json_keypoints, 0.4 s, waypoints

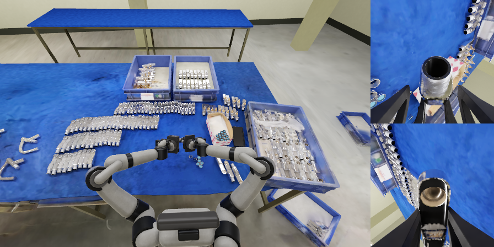R 497 -10 147, 68 36 -63, -68 1 -73, 28. L 483 36 158, 69 -32 -65, 68 -2 73, 54. Camera -69 18 1013, 63 -3 -77, -4 -100 2
{"right": {"points": [414.5, -54.0, 223.0, 512.9, -10.6, 164.7, 480.2, -10.2, 129.5]}, "left": {"points": [400.4, 74.4, 235.8, 508.2, 35.0, 185.0, 458.1, 36.5, 130.9]}}

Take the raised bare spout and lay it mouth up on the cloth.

{"right": {"points": [414.2, -54.0, 222.7, 503.3, -10.4, 154.3, 489.7, -10.3, 139.6]}, "left": {"points": [403.4, 75.2, 232.7, 512.2, 36.6, 182.9, 461.1, 36.9, 127.7]}}
